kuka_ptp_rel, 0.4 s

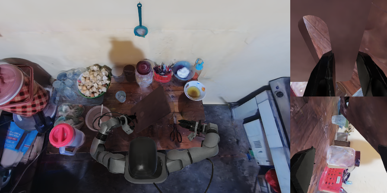R joints -54 -89 85 27 -66 -51 -83, 223 -222 145, 35 91 -21, 4 22 98, 79. L joints -31 53 -15 -11 30 -39 -58, 280 72 97, 33 -62 -71, -23 67 -70, 26. Camera 8 -3 1114, 38 -1 -92, -4 -100 -1

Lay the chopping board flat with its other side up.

R: PTP_REL {A1 0.11, A2 -0.25, A3 -0.08, A4 -0.40, A5 0.47, A6 0.23, A7 0.65}
R: GRIP(79.8)
L: PTP_REL {A1 -11.54, A2 0.52, A3 -10.80, A4 5.58, A5 4.83, A6 -4.93, A7 -12.66}
L: GRIP(0.0)
